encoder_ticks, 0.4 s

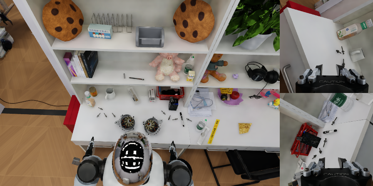R joints -128 71 26 126 78 23 4, 284 -278 76, 92 -14 -37, -39 -40 -83, 34. L joints 128 -73 -45 -122 -91 -4 1, 286 364 63, 90 11 -42, 43 -35 83, 35. Camera -143 -26 1368, 57 2 -82, 5 -100 1
594,2861,2347,3479,2935,2306,2095,34,3509,1215,1537,656,1008,2000,2054,35

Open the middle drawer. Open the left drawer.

579,2864,2327,3414,3067,2276,2006,34,3538,1223,1546,730,894,2037,2136,34
